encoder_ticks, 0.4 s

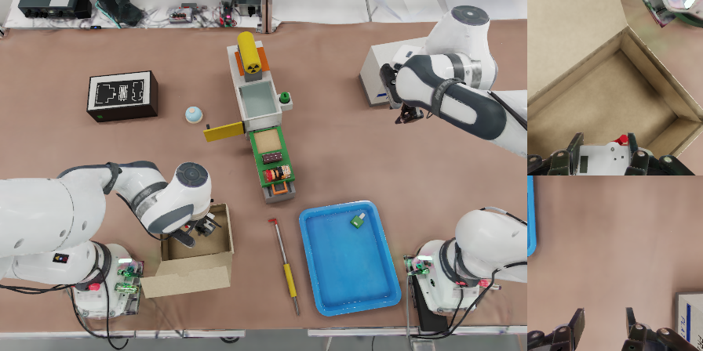R joints -24 -24 43 -142 20 123 -94, 408 -369 252, 0 0 -100, 98 18 0, 44. L joints -10 -11 -61 -161 -20 141 160, 111 249 77, -15 20 -97, 53 84 10, 46. Camera -86 18 1053, 35 1 -94, -1 -100 -1
1770,1779,2535,433,2274,3446,978,44,1933,1923,1356,211,1817,3654,3869,46

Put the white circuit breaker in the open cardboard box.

1770,1779,2535,433,2274,3446,978,44,1889,1921,1405,225,1816,3617,3877,5
